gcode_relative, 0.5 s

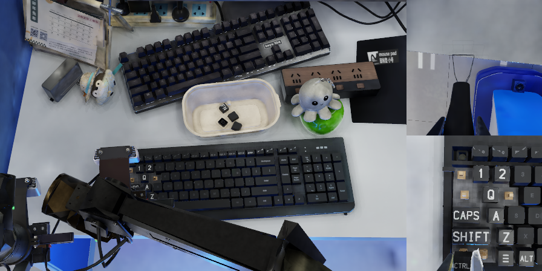R 269 161 53, 43 0 -90, 5 -100 2, 14. L 185 310 86, 18 2 -98, 7 -100 -1, 23. Camera 4 4 878, 43 3 -90, 0 -100 -3

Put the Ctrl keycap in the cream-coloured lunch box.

T1 G91 G1 X59.8 Y-39.1 Z14.6 A0.1 B0.7 C0.1 S10.1
T2 G91 G1 X0.0 Y0.0 Z0.0 A0.0 B0.0 C0.0 S0.0
